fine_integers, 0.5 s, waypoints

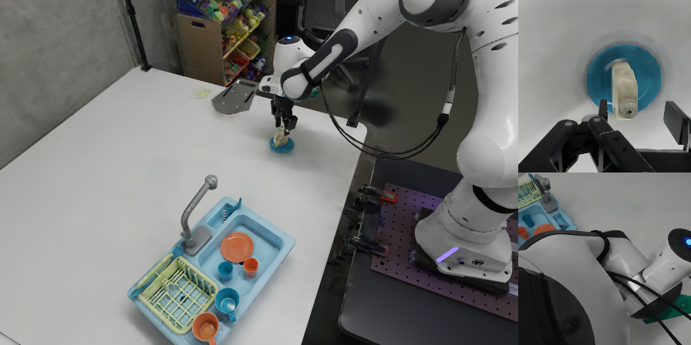R 553 -314 94, -2 3 -100, -79 61 3, 56. Camera 299 539 884, 24 -60 -76, -93 -38 0
55256,-31435,9373,-13807,28209,601,5601

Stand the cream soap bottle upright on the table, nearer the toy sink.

55632,-32225,6711,-14008,28180,-18,5631
